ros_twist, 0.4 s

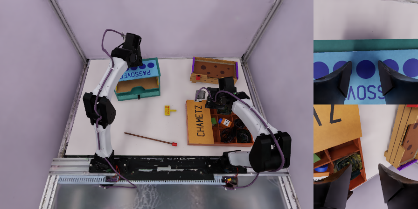R 333 -275 134, 52 16 -84, 86 -11 51, 56. L 506 185 234, 70 11 -71, 15 -99 0, 53. Camera -159 29 954, 49 3 -87, 1 -100 -2

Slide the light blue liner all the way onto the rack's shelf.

right_twist: {linear: {x: -0.083, y: 0.009, z: -0.038}, angular: {x: 0.14, y: 0.53, z: 0.12}}
right_gripper: {position: 0.056}
left_twist: {linear: {x: 0.000, y: 0.000, z: 0.001}, angular: {x: 0.00, y: 0.00, z: 0.00}}
left_gripper: {position: 0.054}
